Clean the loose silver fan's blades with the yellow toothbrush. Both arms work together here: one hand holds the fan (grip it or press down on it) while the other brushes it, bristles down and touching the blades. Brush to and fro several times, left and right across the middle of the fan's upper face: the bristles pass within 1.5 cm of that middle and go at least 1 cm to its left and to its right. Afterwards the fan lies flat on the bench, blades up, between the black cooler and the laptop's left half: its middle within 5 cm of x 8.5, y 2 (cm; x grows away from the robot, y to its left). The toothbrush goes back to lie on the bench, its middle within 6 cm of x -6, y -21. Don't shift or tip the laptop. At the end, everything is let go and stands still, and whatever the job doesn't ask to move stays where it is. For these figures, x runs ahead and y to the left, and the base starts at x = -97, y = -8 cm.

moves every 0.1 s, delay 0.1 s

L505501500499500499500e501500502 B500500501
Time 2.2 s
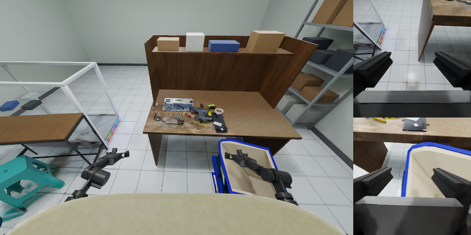C542 R602701371499569572600500502078e606641238 L399700373500569572600499500079e394641240 E500543

R504497502 L518503502497499495500e501500508
R505497502 L536507502494498490500e504500516
R503498502 L554508501492498487500e507499522
R502498502 L568509498489498484500e510498528
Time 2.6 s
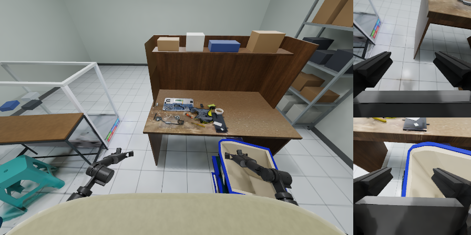C542 R602701371499569572600500502078e606641238 L414703373508574566599485505079e396640247 E500543

R502498501 L577507493485497483500e512496535
R502499501 L582503487482497484500e514493539
L583499480481498487500e516490541
L578495473480497491500e516487542
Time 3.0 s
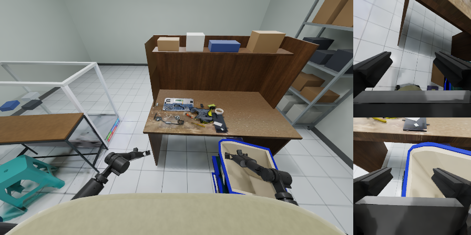C542 R602701371499569572600500501078e606641238 L450706367525585546591463519079e402637261 E500543

L569491467479498495500e517484543
L554488464480498499500e518481541
L540487463482497504500e517479539
L526485464484497508500e517477537
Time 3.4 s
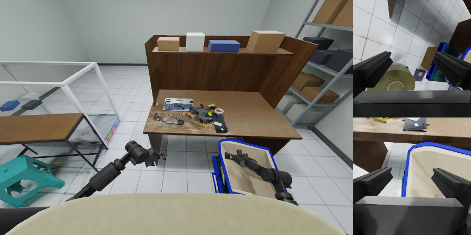C542 R602701371499569572600500501078e606641238 L475703350526595519588469536079e410630278 E500543

L512484468487496511500e516476532
L502484474490496512500e515477528
L494485480492496512500e513479523
L491487486495497511500e510482518
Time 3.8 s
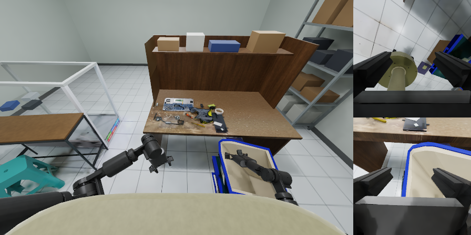C542 R602701371499569572600500501078e606641238 L478697338510600502588490547079e417621290 E500543

L491489491497498509500e507486513
L492493496499499506500e503492508
L495497499e500497503
L497500500
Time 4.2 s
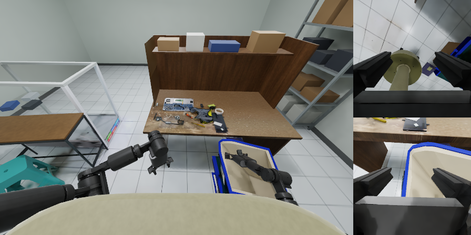C542 R602701371499569572600500501078e606641238 L477694335501600500587499549079e420617294 E500543

L497500501
L497500501
L497500500
L497500501
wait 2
R493498500500497500500e502499500
R475493501501490500500e509498502
R453487500501482499500e518497504
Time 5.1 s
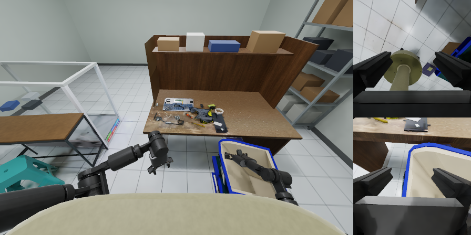C542 R598700372495569573600500508078e609640238 L476694335501600500587499549079e420617294 E500543

R435484493501474498500e525495507
R423484480501468498500e531492508
R418486463500464498500e536489508
R421489446499461498500e538486509
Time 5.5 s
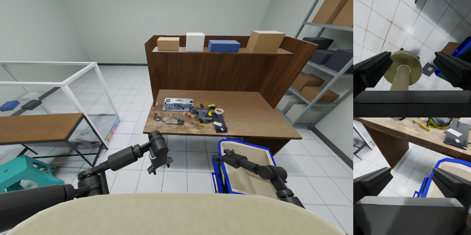C542 R565693363464568564585496553078e620637241 L476694335501600500587499549079e420617295 E500543

R432493432499462499500e538484508
R445495424498464500500e536483507
R459497422497468500500e532483507
R473497430497474501500e527484506
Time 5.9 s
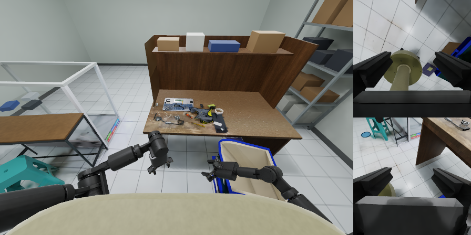C542 R540690331437570534544497590078e635631245 L476694335501600500587499549079e420617295 E500543

R483497444497480501500e520487504
R493497467498489501500e512492503
R498499488499496500500e504497500
hold
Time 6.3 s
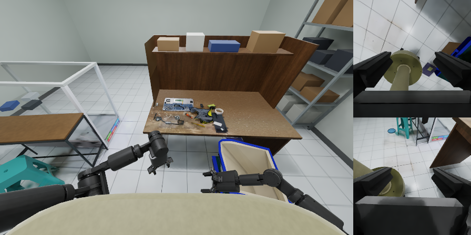C542 R536690315431570518526500597078e641627246 L476694335501600500587499549079e420617295 E500543

hold
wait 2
B505500500
B510500498
B515501498
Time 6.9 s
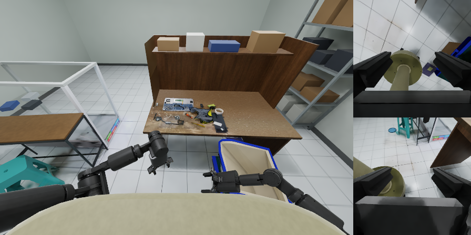C542 R536690316431570518526500597078e641627247 L476694336501600500587499549079e420617296 E500543

B518501497
B519501497
B519502497
B519502497
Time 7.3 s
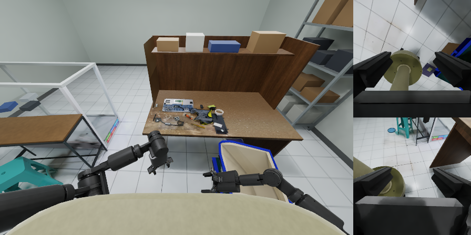C543 R537688318431570519526500597078e642625248 L477692338501600500587499548079e420616298 E500543

B519502497
B519502497
B519502496
B519502496
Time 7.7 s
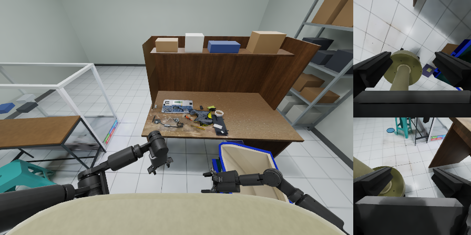C543 R534691314431570519526500597078e640628245 L475695334501600500587499549079e418618294 E500543

B519502497
B519502497
B519502497
B519502496
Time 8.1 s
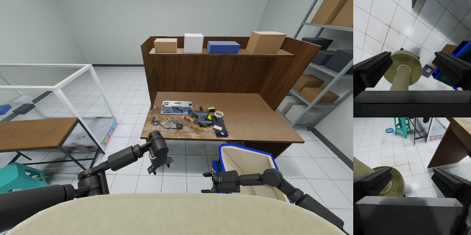C542 R539687316431570518526500597078e644624247 L479691336501600500587499549079e422614296 E500543

B519502496
B519502496
B519503497
B519503497
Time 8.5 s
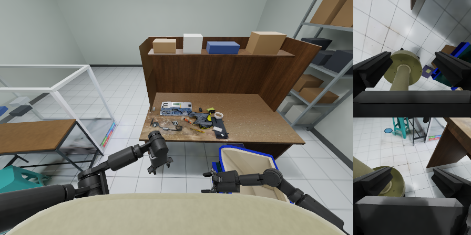C543 R533690315431570518526500597078e639627246 L474694335501600500587499549079e417617295 E500543

B519503497
B519502496
B519502497
B519502496
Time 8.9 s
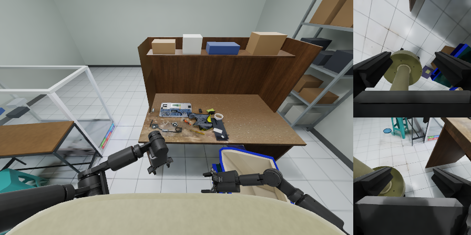C543 R536689315431570518526500597078e641626246 L476693335501600500587499549079e419616295 E500543

B519502497
B520502497
B520502496
B520502496
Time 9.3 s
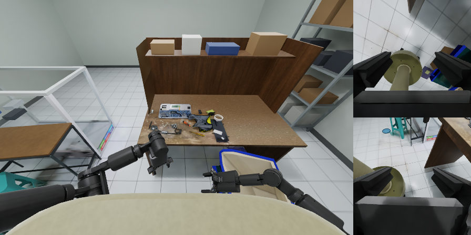C542 R538688317431570518526500597078e643625248 L478692337501600500587499549079e422615297 E500543

B519502496
B519502497
B519502497
B519503497
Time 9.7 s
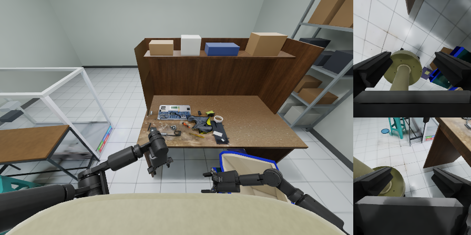C543 R535689315431570519526500597078e641626245 L476693335501600500588499548079e419616295 E500543

B519503497
B519503496
B519502496
B519502497
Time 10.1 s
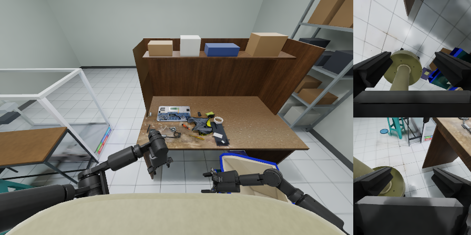C543 R536692316431570519527500596078e641629246 L477696337501600500588499548079e420619297 E500543

B519502497
B519502497
B519502496
B519502496
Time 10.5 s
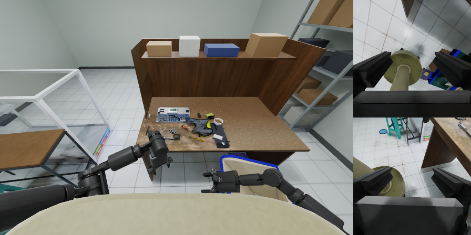C543 R537690316431570518526500597078e643627247 L478694336501600500587499549079e421617296 E500543

B519502497
B519502496
B519502497
B519502497
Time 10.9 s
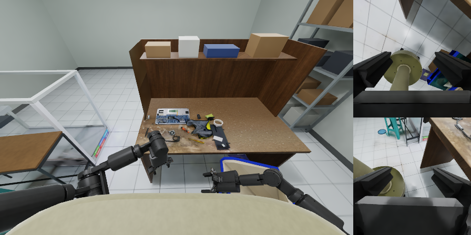C543 R536690315431570519527500596078e641627245 L477694336501600500588499548079e420617296 E500543

B519502497
B519502496
B519502496
B519502496
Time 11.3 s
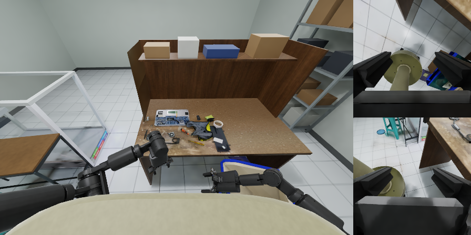C542 R535690315431570519526500596078e640627245 L476694336501600500588499548079e418617295 E500543

B519502497
B519502497
B519502497
B519502496
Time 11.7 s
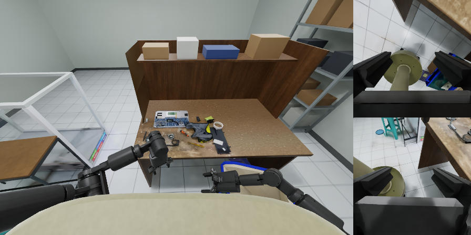C543 R533689312432570520528500596078e637626240 L475693334501600500588499547079e417616295 E500543

B519502496
B520502496
B520502497
B520501497
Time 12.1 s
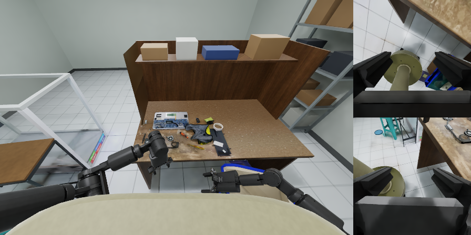C542 R538692314431570518525500597078e644629245 L479696333501600500587499549079e422619293 E500543

B519501497
B519501496
B519501496
B519501497
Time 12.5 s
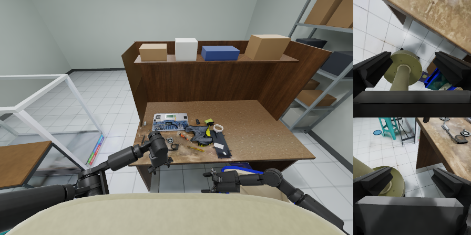C543 R533691313431570519527500596078e638628242 L474695334501600500588499547079e417619294 E500543

B519501497
B519501497
B519500497
B519500496
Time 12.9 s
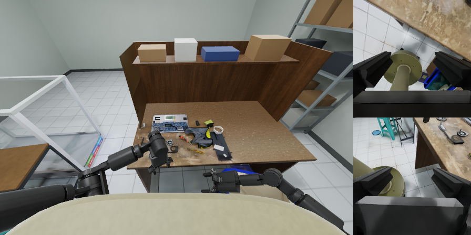C544 R539691310431570518526500597078e645628241 L480695330501600500587499549079e423619289 E500543

B519500496
B520500496
B520500497
B520500497
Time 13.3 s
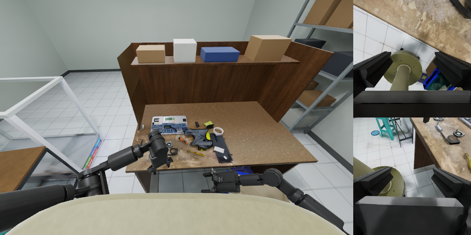C543 R535692316431570519526500597078e640628246 L476695336501600500587499549079e419619295 E500543

B519500497
B519500497
B519500496
B519500496
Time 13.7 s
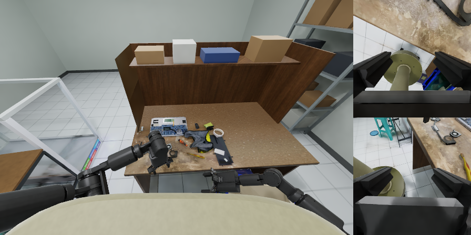C542 R536692313431570518525500597078e642629244 L476696333501600500587499549079e420619292 E500543

B519500496
B519500496
B519500497
B519500497
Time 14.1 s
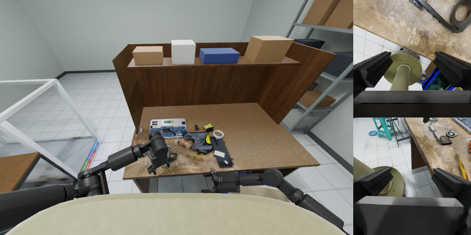C542 R538689316431570519526500597078e643626246 L479693336501600500587499548079e422617296 E500543

B520501497
B520501497
B520500497
B519500496
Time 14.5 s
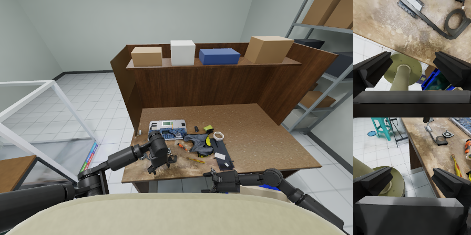C542 R535690316431570519526500597078e641627246 L476694336501600500587499548079e419617296 E500543

B519500496
B519500496
B519500497
B519500497
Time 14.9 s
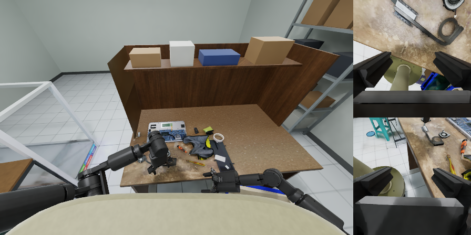C543 R536693313431570518525500597078e642630245 L476697333501600500587499549079e420620292 E500543

B519500497
B519500496
B519500496
B520500497
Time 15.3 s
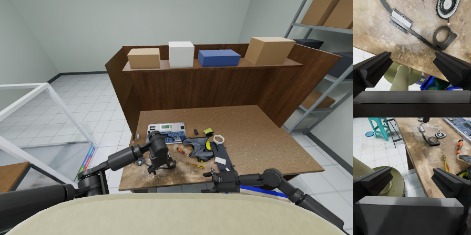C543 R536691313431570518525500597078e641628244 L476695332501600500587499549079e419618292 E500543

B520500497
B520500497
B519500497
B519500496
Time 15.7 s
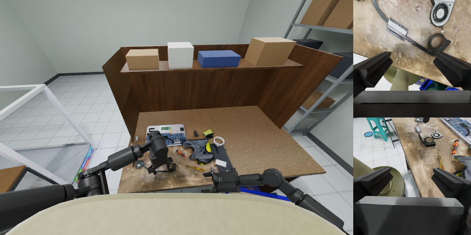C543 R533693314431570519526500597078e638630244 L474697334501600500587499549079e417620294 E500543

B519500496
B519500496
B519500497
B519501497
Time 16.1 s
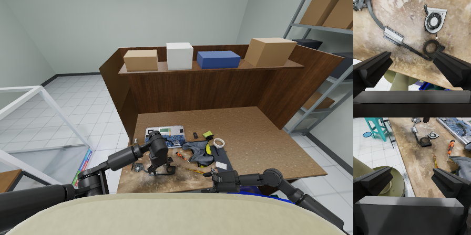C543 R536689315431570518526500597078e641626246 L477693335501600500587499549079e420616295 E500543

B520501497
B520501496
B520500496
B519500496
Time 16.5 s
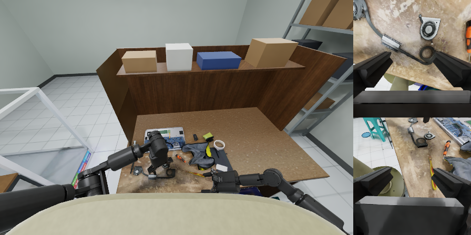C543 R536689313431570518526500597078e641625243 L476692333501600500587499549079e420616292 E500543

B519500497
B519500497
B519500497
B520500496
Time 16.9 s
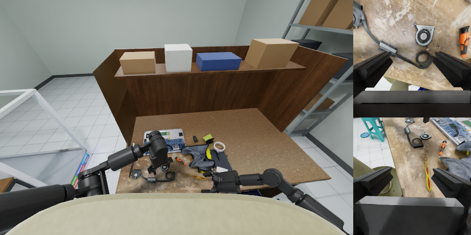C542 R534689316431570518526500597078e639625246 L475692336501600500587499549079e418616295 E500543

B520500496
B520500496
B519500497
B519500497
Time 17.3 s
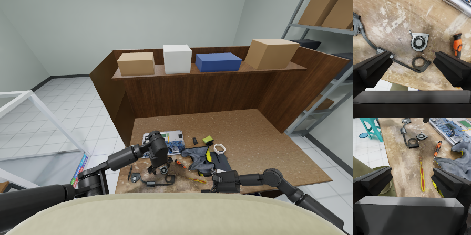C543 R535694312431570520528500596078e639630241 L476698333501600500588499547079e419621294 E500543

B519500497
B519500497
B519500497
B519500496
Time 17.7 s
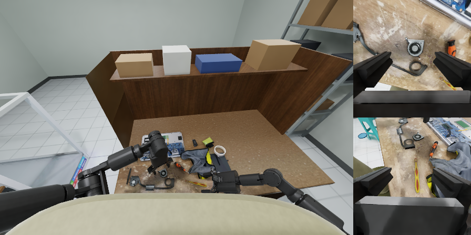C544 R535692313431570519527500596078e639629242 L476696334501600500588499547079e418619294 E500543

B519500496
B515500497
B510500498
B505500499
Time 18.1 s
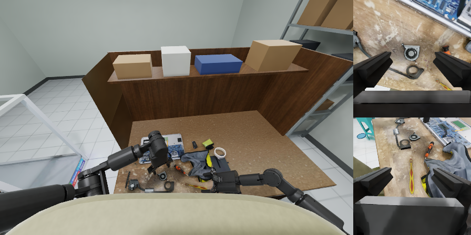C543 R538691311431570518525500597078e644628241 L478695331501600500587499549079e422618290 E500543

hold
hold
hold
R501504499500500501460 L501504498500500500486
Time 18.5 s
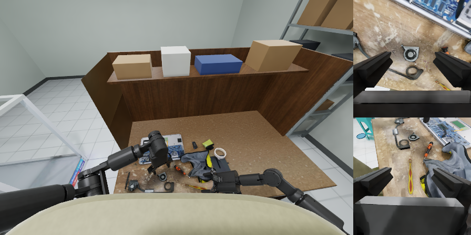C543 R538691310431570518525500597078e644628241 L478695330501600500587499549079e422619289 E500543

R502508498500499501460 L501509497500501500486
R502509498500499500461 L501510496500501500490
R501508499500499500481 L501509497
R501507499 L501508497500501500500
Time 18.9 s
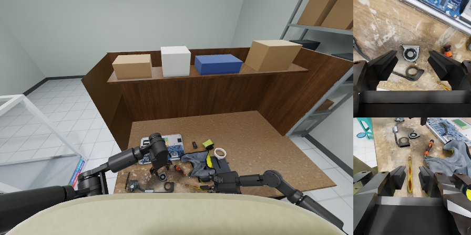C543 R539695310431570518524499597025e643628240 L479699329501600500588499548063e422620288 E500543

R501506499 L500507497e504506492
R501505499500499500500 L500505498e505505492
R501504499 L500505498
R500504499 L501505499500501500500
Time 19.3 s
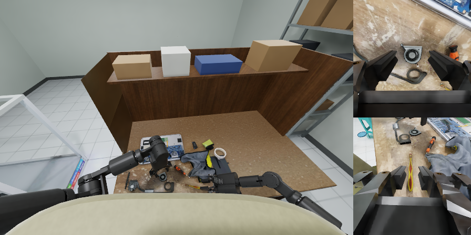C543 R539697310430570517523500597027e643629240 L478702328500600500588500548063e422622286 E500543

R500504499 L501505498
R501504499500499500500e502498504 L500504498
R501503499e503497504 L500504499
R501503500 L501503499500501500500
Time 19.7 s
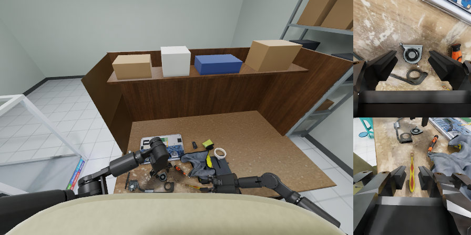C543 R539699309430569516522500598027e643629240 L479704327501600500588500547063e423622285 E500543

R500503500 L501503499
R500502499 L500503499e503503495
R501502499500499500500 L500503499e504503494
R501502500 L501503499
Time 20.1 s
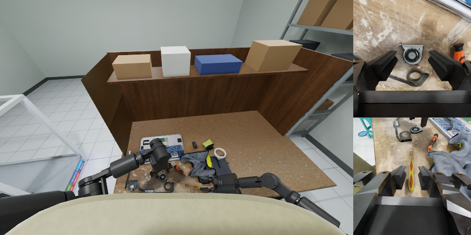C543 R539700309430569516522499598027e643629241 L479705327500600500589500546063e423623284 E500543

R500502500 L500503499
R500502500 L500502499
R500503500 L501502499500501500500
R501503499 L501503499
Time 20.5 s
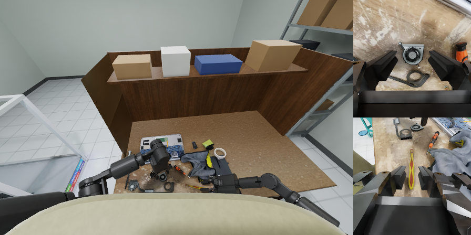C543 R540701309430570516521499598027e643629241 L479706327500600500589500545063e423623283 E500543

R501502499500499500500 L500503499
R500502499 L500503499
L500502499
hold
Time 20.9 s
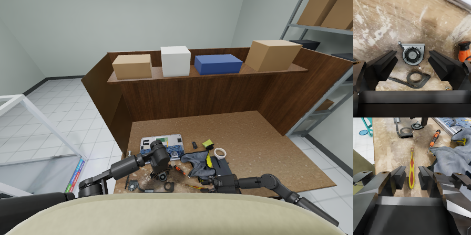C543 R540702308430570515520500598027e643629240 L479707326500600500589500545063e423624283 E500543

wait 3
R500502500 L501501500
R500503500 L501502500
R500503500 L501501500
R499503500 L501501500
